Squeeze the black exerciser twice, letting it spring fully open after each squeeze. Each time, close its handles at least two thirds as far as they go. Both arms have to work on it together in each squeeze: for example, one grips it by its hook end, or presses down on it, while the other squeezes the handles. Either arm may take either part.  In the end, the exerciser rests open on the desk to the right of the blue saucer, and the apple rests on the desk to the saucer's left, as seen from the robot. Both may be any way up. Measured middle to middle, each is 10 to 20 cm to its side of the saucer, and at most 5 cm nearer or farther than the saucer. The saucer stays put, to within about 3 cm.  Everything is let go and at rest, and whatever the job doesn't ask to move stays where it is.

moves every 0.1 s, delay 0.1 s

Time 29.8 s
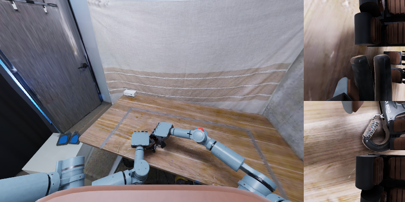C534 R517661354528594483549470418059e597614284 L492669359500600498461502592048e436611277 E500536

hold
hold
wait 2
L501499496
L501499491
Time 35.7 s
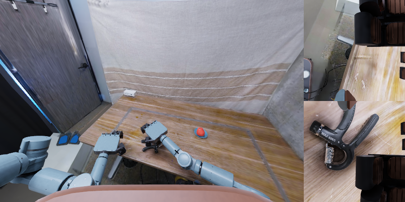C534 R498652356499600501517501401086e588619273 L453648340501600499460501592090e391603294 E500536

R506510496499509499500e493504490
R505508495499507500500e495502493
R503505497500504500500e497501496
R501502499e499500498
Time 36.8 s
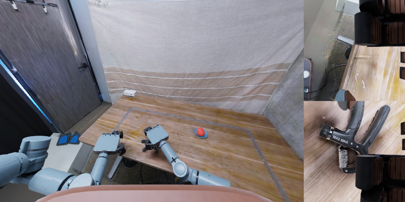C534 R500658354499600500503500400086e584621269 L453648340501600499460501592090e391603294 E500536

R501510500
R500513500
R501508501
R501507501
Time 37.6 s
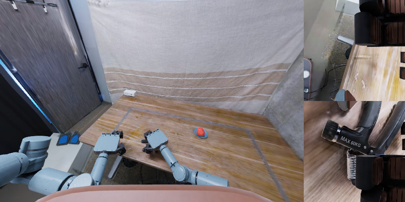C534 R500667353499600499504499400086e584620271 L453648340501600499460501592090e391603294 E500536

R499501504500500499475
R498500505500500500474
R498500505501500500476
R499500503501500500485
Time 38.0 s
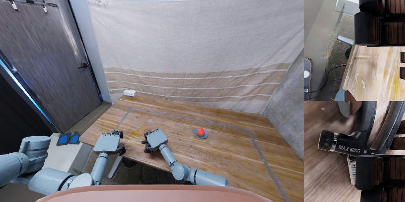C534 R500668355499600499504499400062e582619272 L453648340501600499460501592090e391603294 E500536

R500500501500500500485
R500499500500500500485
hold
R500498500
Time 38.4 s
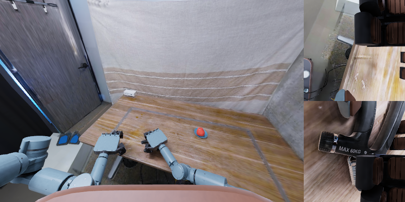C534 R500668355500600500504500400062e582619272 L453648340501600499460501592090e391603294 E500536

R500495500
R500491500
R500488500
R500487500
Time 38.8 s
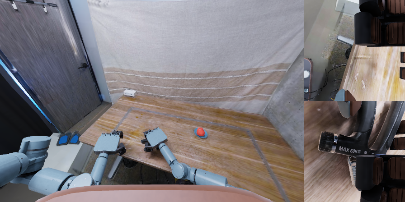C534 R500664356500600501504501400062e582619272 L453648340501600499460501592090e391603294 E500536

R500487500
R500487500
R499487500
R500487500
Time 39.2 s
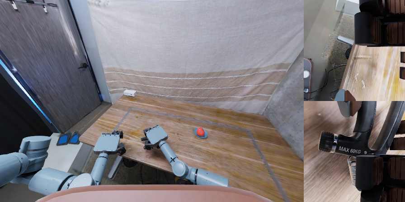C534 R500659356500600501504501400062e584620271 L453648340501600499460501592090e391603294 E500536

R500487500
R499487500
R499487500
R499486499
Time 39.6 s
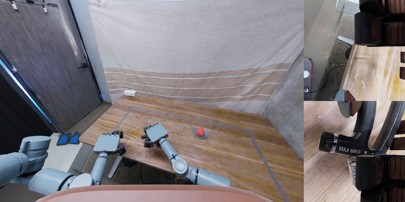C534 R500654356501600501504501400062e584620270 L453648340501600499460501592090e391603294 E500536

R500487499
R499492500
R499497500
hold
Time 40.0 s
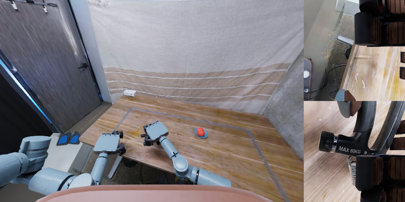C534 R500650356500600501504500400062e584621270 L453648340501600499460501592090e391603294 E500536

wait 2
R504500502e503500501
R514502507500502500490e510500504
R529504515501505499490e520500508
R543504522501506499490e530498512
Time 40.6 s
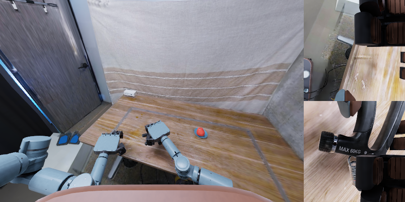C534 R504650358500600500502500400062e587621271 L453648340501600499460501592090e391603294 E500536

R556504526501507499490e539496514
R568503528502509498490e546493514
R578503528502511497490e551489513
R584501527501511498490e554484511
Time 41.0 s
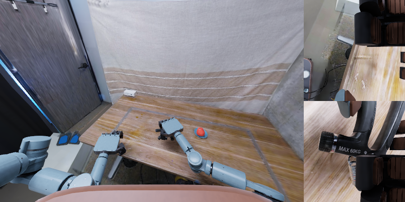C534 R529652368501600502489502401062e604618276 L453648340501600499460501592090e391603294 E500536

R590499524501512498490e556480507
R597497520500514498490e557476503
R600494515500515499490e556472499
R599492509500515499490e552470494
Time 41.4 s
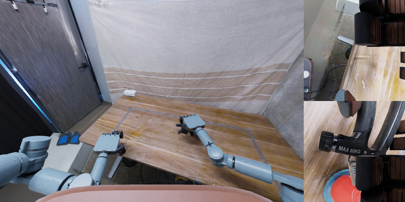C534 R568651377502600501470502405061e627610278 L453648340501600499460501592090e391603294 E500536

R598491502499516499490e548469490
R593490497499516500490e542470487
R584489493500515500490e536472485
R575489490500514500490e529475484
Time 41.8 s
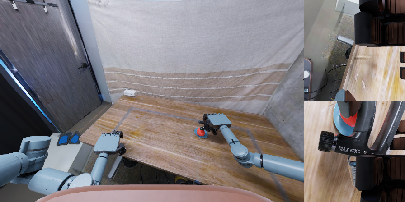C534 R609647377501600500448501414061e646597274 L453648340501600499460501592090e391603294 E500536

R562491489500512501490e523480485
R545493491500509501490e516485488
R525496494500505500490e509491493
R508498498e503497498
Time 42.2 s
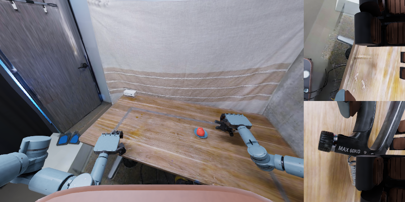C534 R632644373500600500435500424061e655589268 L453648340501600499460501592090e391603294 E500536

hold
hold
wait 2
R500506500
R500512500499500499490
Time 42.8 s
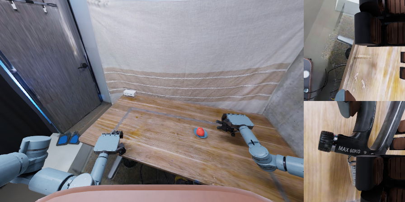C534 R633644372500600500435500424061e656589268 L453648340501600499460501592090e391603294 E500536

R500513500
R500513500
R500513500
R500514500
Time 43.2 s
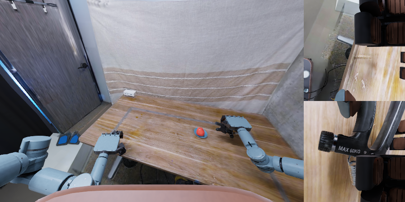C534 R633649373500600499435500424061e654591269 L453648340501600499460501592090e391603294 E500536

R500514500
R500513500
R500513500
R500513500
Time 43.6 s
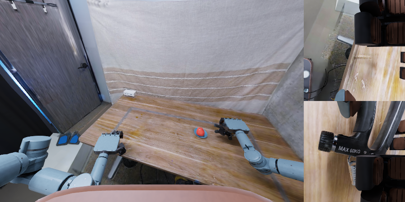C534 R633655373500600499435500424061e652593270 L453648340501600499460501592090e391603294 E500536

R500513500
R500514500
R500514500
R500513499
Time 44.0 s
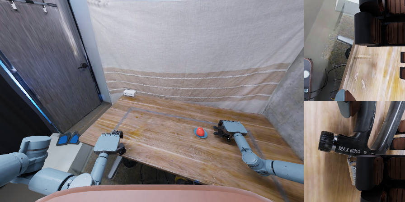C534 R633661373500600499435500424061e650596271 L453648340501600499460501592090e391603294 E500536

R500513499
R500513500
R499510500
R499506500
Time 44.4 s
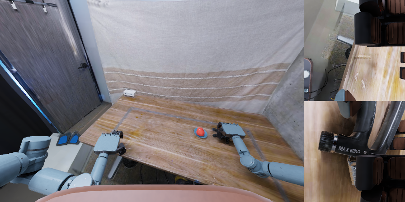C534 R633666372500600499435500424061e648598272 L453648340501600499460501592090e391603294 E500536

R500503500
R500502500
R499501499500500500514
R499500497500500500513
